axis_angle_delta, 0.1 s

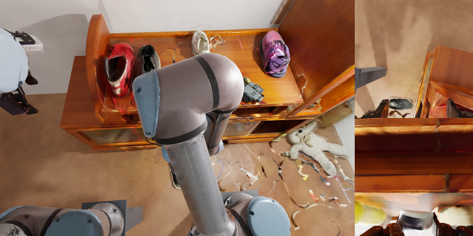R 484 -22 694, 90 -3 -43, 3 100 0, 43. L 340 351 991, -1 4 -100, 98 21 0, 87. Camera 66 -3 1420, 41 -5 -91, -7 -100 2

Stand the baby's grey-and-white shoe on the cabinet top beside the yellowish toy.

right position: 1.1 -0.3 -0.3; rotation: 0.00 -0.03 -1.00 2.6; gripper: 0.5
left position: 0.0 0.0 0.0; rotation: -0.65 0.73 -0.22 0.1; gripper: 8.8
